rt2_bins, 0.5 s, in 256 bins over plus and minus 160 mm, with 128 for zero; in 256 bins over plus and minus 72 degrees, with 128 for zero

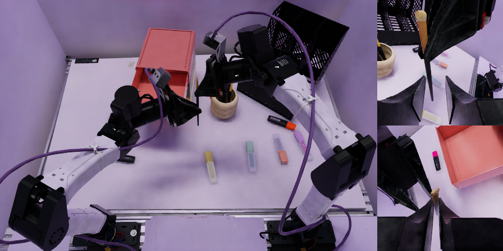R 316 7 321, 17 90 -39, 84 -34 -43, 6. L 285 17 286, 40 -92 -1, -83 -37 41, 28. Camera -184 20 942, 53 2 -85, -1 -100 -3

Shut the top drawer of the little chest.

0 179 94 131 117 111 88 255 125 166 108 137 134 149 168
